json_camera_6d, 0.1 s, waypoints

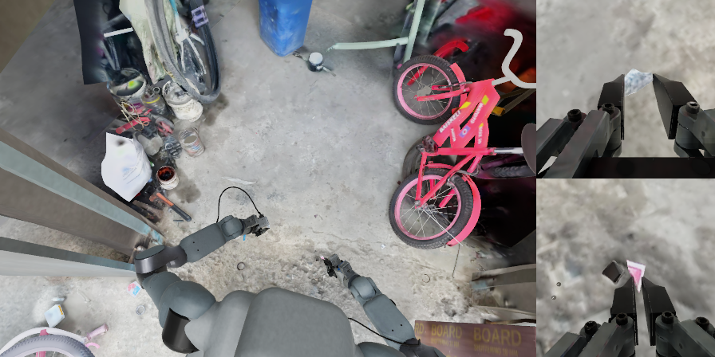R 277 400 1378, -33 -12 94, 84 -50 23, 7. L -2 244 1432, 53 12 84, 35 87 -35, 22. Camera 1454, 0 -38 -93
{"right": {"position": [0.277, 0.400, 1.378], "rotation": [-0.440, -0.858, -0.264, 0.836, -0.499, 0.227], "gripper": 0.007}, "left": {"position": [-0.002, 0.244, 1.432], "rotation": [0.774, -0.475, -0.418, 0.347, 0.871, -0.347], "gripper": 0.022}}

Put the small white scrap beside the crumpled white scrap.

{"right": {"position": [0.278, 0.399, 1.377], "rotation": [-0.437, -0.858, -0.269, 0.840, -0.497, 0.219], "gripper": 0.004}, "left": {"position": [0.000, 0.244, 1.430], "rotation": [0.771, -0.480, -0.420, 0.350, 0.869, -0.350], "gripper": 0.020}}
